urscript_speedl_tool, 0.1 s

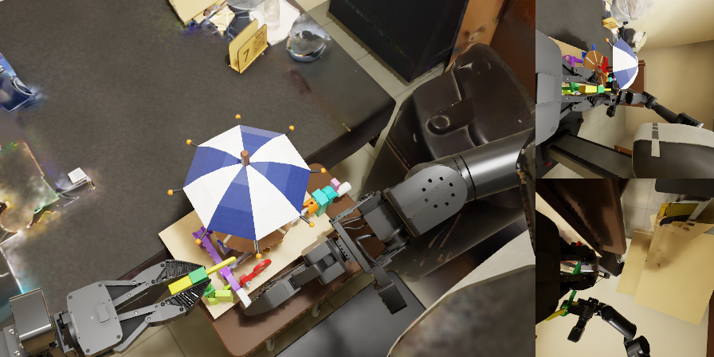R -25 717 106, -83 24 -50, -4 -93 -37, 16. L -93 594 127, 86 26 45, 47 0 -89, 15. Camera 787, 0 91 42, 100 0 0

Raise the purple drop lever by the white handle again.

speedl(in_tool([0.000, 0.000, 0.000, 0.00, 0.00, 0.00]), a=5) # right
rq_move(255) # right
speedl(in_tool([0.000, 0.000, 0.000, 0.00, 0.00, 0.00]), a=5) # left
rq_move(255) # left
